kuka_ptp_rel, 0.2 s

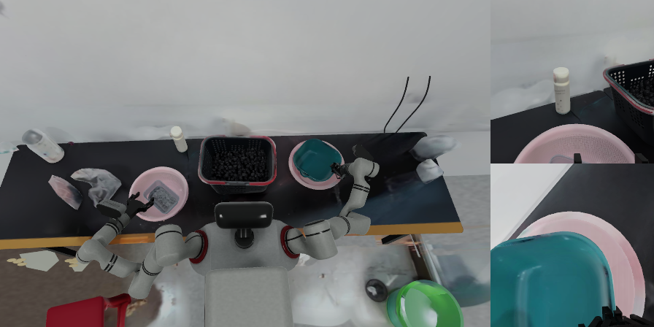R joints 21 88 -57 -75 -137 -94 207, 396 -461 170, 41 6 -91, -64 -69 -33, 3. L joints 19 -102 22 99 89 105 -118, 248 421 281, 78 -31 -54, -38 -92 -3, 63. Camera -191 9 1435, 45 -2 -89, -4 -100 0

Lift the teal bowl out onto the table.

R: PTP_REL {A1 -0.06, A2 -0.13, A3 0.02, A4 -0.03, A5 0.17, A6 -0.12, A7 -0.14}
R: GRIP(0.0)
